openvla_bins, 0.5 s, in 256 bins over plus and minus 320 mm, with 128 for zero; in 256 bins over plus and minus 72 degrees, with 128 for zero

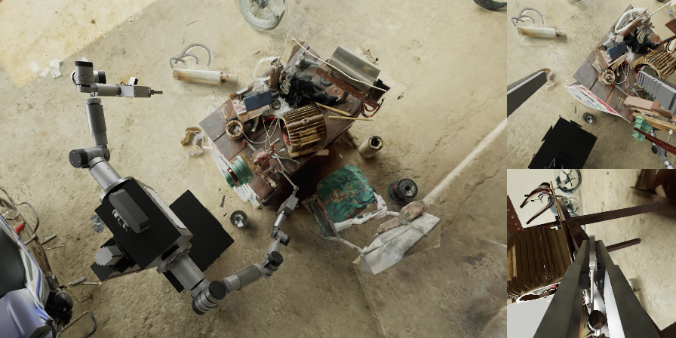R 248 116 1760, 46 -73 51, -29 42 86, 5. L -437 -328 1297, 42 -19 89, 91 14 -39, 92. Camera 1746, 0 -23 -97

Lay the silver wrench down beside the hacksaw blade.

136 137 125 128 128 128 0 128 128 128 128 128 128 255
